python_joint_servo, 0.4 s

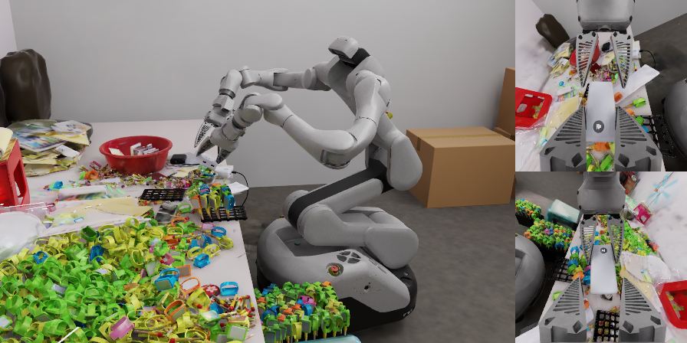R joints -41 -81 -3 -132 29 -32 47, 517 -149 242, 47 55 -69, 87 -14 48, 92. L joints -1 42 50 -124 -3 45 -57, 536 -80 234, 32 -64 -70, -87 10 -49, 70. Camera 972 1692 839, -32 -88 -34, -94 34 0
right.servo_j([-0.723, -1.405, -0.048, -2.301, 0.503, -0.554, 0.828])
right.gripper.move(0.092)
left.servo_j([-0.016, 0.736, 0.881, -2.158, -0.054, 0.794, -0.999])
left.gripper.move(0.070)

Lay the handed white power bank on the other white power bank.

right.servo_j([-0.686, -1.314, -0.045, -2.308, 0.401, -0.584, 0.915])
right.gripper.move(0.094)
left.servo_j([-0.027, 0.720, 0.896, -2.158, -0.041, 0.805, -0.991])
left.gripper.move(0.064)
